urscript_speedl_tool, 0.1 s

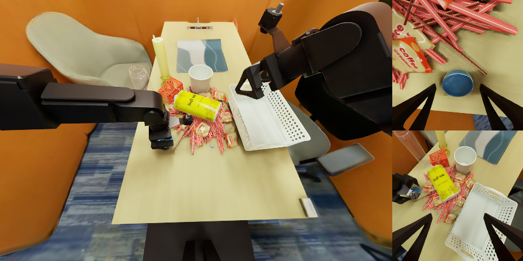R 153 217 279, -34 82 46, 81 0 59, 99. L -111 417 214, -1 100 -1, 20 -1 -98, 84. Base. Camera 443, 1 86 51, 100 -1 0

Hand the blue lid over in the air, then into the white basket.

speedl(in_tool([0.000, 0.000, 0.000, 0.00, 0.00, 0.00]), a=5) # right
rq_move(3) # right
speedl(in_tool([0.005, -0.008, 0.013, 0.00, 0.00, 0.00]), a=5) # left
rq_move(39) # left
set_base([0.000, 0.000, 0.00])
